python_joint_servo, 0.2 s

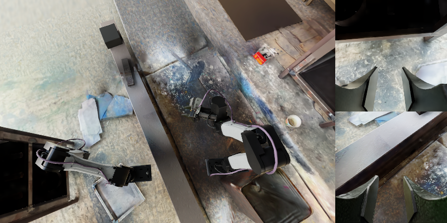R joints 12 91 24 39 -51 -24, 296 -59 454, 38 88 -29, 92 -38 3, 40. L joints 68 154 57 57 -21 -16, 118 684 197, -7 80 -60, 100 8 -1, 40. Camera 40 44 1271, 31 -1 -95, -9 -100 -1
right.servo_j([0.214, 1.584, 0.416, 0.689, -0.894, -0.425])
right.gripper.move(0.040)
left.servo_j([1.190, 2.686, 0.999, 0.990, -0.369, -0.285])
left.gripper.move(0.040)

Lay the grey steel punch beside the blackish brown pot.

finish()
